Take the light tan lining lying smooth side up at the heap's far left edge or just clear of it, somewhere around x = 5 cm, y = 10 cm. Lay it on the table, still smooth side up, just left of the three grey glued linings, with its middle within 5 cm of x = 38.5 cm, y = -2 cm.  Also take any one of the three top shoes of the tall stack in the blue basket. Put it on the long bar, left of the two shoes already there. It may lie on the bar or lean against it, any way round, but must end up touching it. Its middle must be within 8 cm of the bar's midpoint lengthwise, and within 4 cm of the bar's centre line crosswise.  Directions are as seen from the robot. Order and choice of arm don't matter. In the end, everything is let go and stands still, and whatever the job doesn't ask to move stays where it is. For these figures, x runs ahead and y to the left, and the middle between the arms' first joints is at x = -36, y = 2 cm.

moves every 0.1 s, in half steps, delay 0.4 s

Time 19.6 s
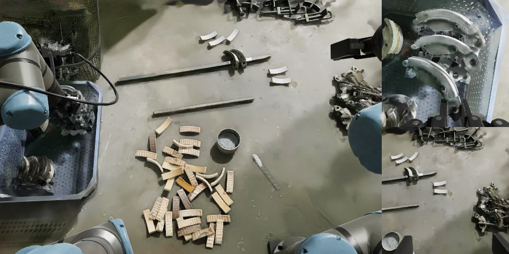C565 R581634348499588548600498505087 L415696343500600500599500516018

L500466500
L500466500
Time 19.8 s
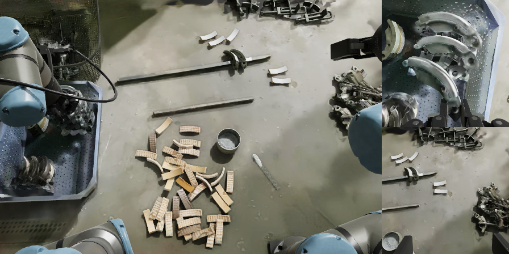C565 R581634348499588548600498505087 L415693343500600500599500516018

L500466500
L500466500
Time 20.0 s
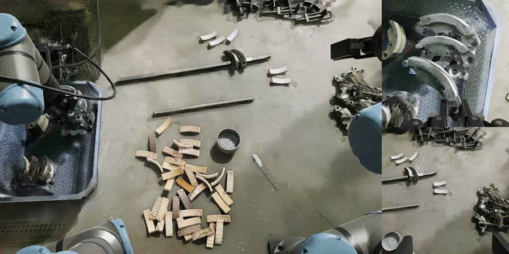C565 R581634348499588548600498505087 L415691343500600500599500516018

L500472500
L500484500
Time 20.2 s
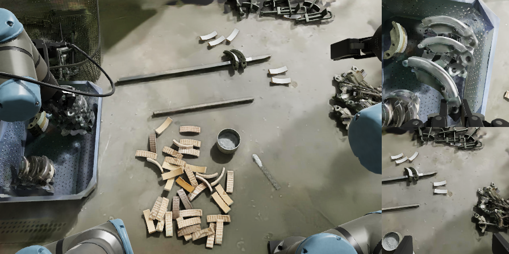C565 R581634348499588548600498505087 L415688343500600500599500516018

L500494500
hold
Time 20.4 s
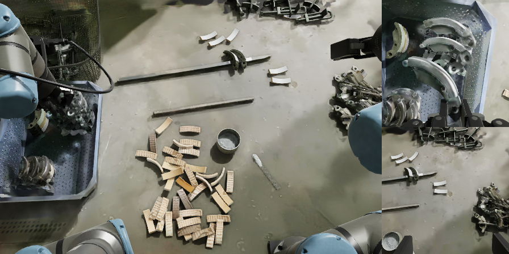C565 R581634348499588548600498505087 L415685343500600500599500516018

hold
L502498504
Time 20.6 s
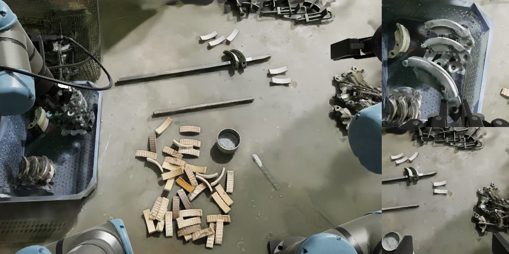C565 R581634348499588548600498505087 L415683343500600500599500516018

L504498515500496500490
L513498532500492500490
